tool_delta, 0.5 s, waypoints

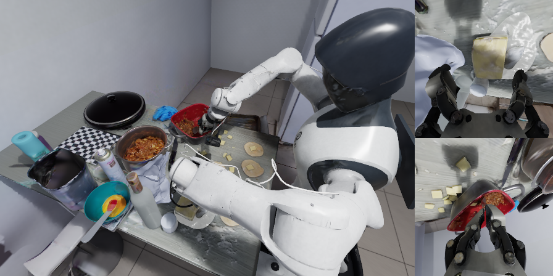R -24 634 672, -38 89 25, -92 -38 -7, 2. L -75 694 365, -10 96 27, 88 21 -42, 106. Camera 1045, 0 71 70, 100 0 0

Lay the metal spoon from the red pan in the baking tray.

R470489429473493503498 L500500500500500500499
